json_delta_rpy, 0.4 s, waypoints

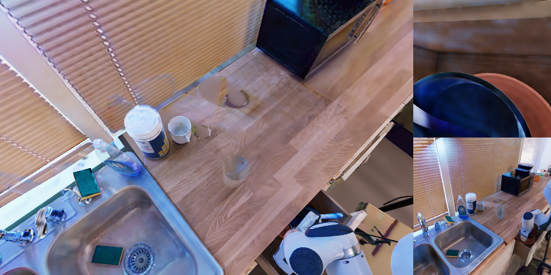R 285 -72 136, -7 -38 -92, 8 92 -38, 7. Camera 511 168 1025, 27 -35 -90, -79 -61 0

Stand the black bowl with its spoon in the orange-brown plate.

{"arm": {"position": {"x": 19.1, "y": -4.1, "z": -23.1}, "rotation": {"roll": 1.3, "pitch": -13.1, "yaw": 0.3}, "grip": 0.01}}
